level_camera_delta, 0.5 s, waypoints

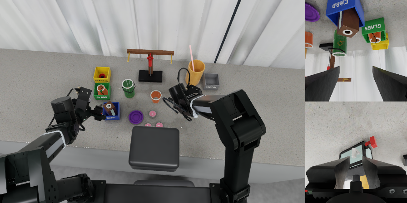R 162 833 392, 21 88 42, -88 -2 48, 25. L -240 737 358, 24 63 73, -95 0 32, 55. Camera 920, 0 89 45, 100 0 0

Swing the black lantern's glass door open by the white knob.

R511499502498512499501 L501500500500501500501
